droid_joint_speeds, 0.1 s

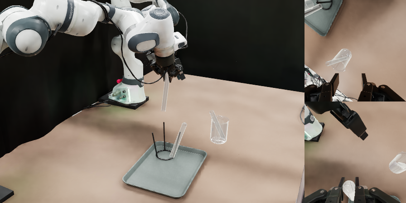R joints 43 31 17 -81 21 131 -55, 383 176 319, -14 52 -84, 98 16 -6, 20. L joints -30 -35 -5 -162 30 147 80, 378 330 279, 48 5 -87, -61 74 -29, 47. Camera 954 -1038 767, -43 82 -38, 88 47 0

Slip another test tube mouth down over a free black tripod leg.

[0.04, -0.04, 0.01, -0.29, -0.06, 0.45, -0.25, 1.00, -0.09, 0.61, 0.33, 0.41, -0.47, 0.10, 0.25, 0.47]
